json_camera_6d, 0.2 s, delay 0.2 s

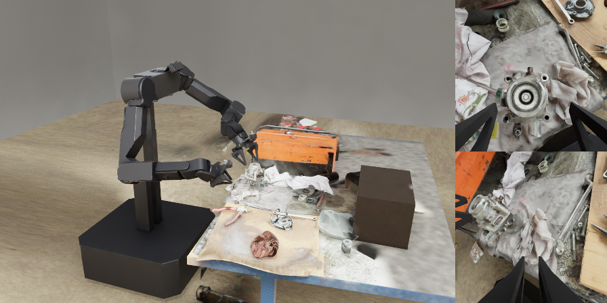R 9 130 1783, 74 37 57, 8 78 -62, 15. L 110 45 1922, 45 88 -16, -70 24 -67, 84. Camera 855, 0 -94 -34
{"right": {"position": [0.009, 0.130, 1.783], "rotation": [0.670, -0.502, -0.547, 0.085, 0.783, -0.616], "gripper": 0.015}, "left": {"position": [0.110, 0.045, 1.922], "rotation": [0.553, -0.419, -0.720, -0.699, 0.238, -0.675], "gripper": 0.084}}

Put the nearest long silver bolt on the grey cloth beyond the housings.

{"right": {"position": [0.008, 0.136, 1.783], "rotation": [0.676, -0.491, -0.549, 0.074, 0.787, -0.612], "gripper": 0.016}, "left": {"position": [0.092, 0.001, 1.946], "rotation": [0.547, -0.417, -0.726, -0.702, 0.243, -0.669], "gripper": 0.085}}
